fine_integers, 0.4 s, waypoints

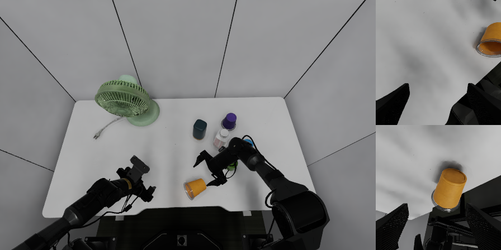R 268 -94 109, -20 52 -83, -81 -56 -16, 83. L 234 137 136, 32 -28 -90, -64 -77 1, 87. Camera 79 -19 885, 47 -2 -88, -1 -100 2
26757,-9441,10936,-24040,11871,5980,8326,23443,13654,13561,27503,-9852,6107,8700

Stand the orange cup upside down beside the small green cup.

25065,-8932,9522,-22681,12069,7429,8396,23468,15993,13593,27841,-9327,6019,8818
